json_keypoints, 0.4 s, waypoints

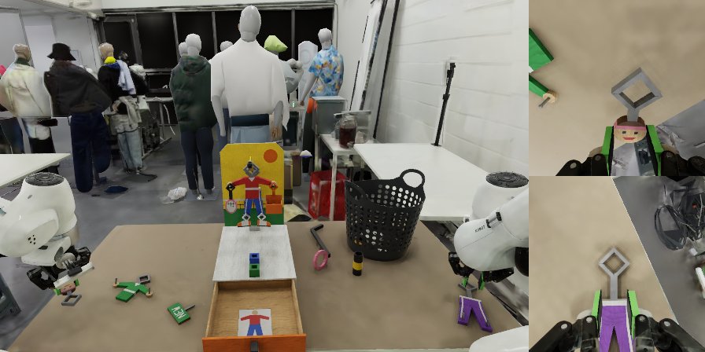R 396 -540 53, 31 -15 -94, -42 -91 0, 32. L 393 525 63, 21 17 -96, -74 67 -5, 36. Camera -309 -14 611, 94 1 -34, 1 -100 -2
{"right": {"points": [359.3, -522.1, 165.9, 407.0, -516.2, 53.0, 385.3, -563.1, 53.2]}, "left": {"points": [367.6, 505.1, 178.7, 372.2, 543.8, 61.9, 413.5, 506.5, 64.4]}}

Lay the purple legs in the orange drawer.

{"right": {"points": [362.4, -525.4, 141.0, 411.3, -520.2, 28.7, 390.4, -566.1, 28.8]}, "left": {"points": [344.8, 421.5, 231.1, 379.1, 434.8, 116.4, 397.1, 428.9, 122.8]}}
